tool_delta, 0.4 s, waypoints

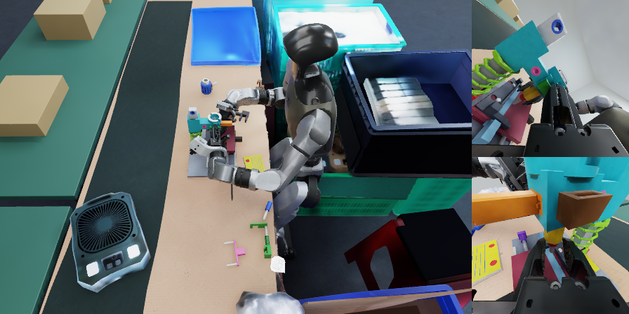R -71 853 772, -42 21 -88, -90 -3 42, 24. L -73 777 735, -10 -12 99, 51 -86 -5, 0. Camera 948, 0 79 61, 100 0 0

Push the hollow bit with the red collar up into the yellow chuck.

R485497500500496504499 L499499500501499499500
